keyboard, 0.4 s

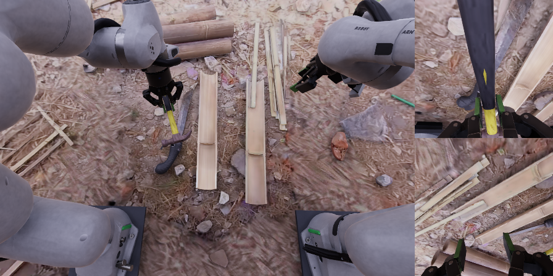R 284 613 447, -29 94 18, -51 0 -86, 60. L -139 720 413, 10 94 -33, 96 0 29, 25. Camera 867, 0 92 38, 100 0 0

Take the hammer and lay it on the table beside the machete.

L> a95 f7 s32 e14 x25
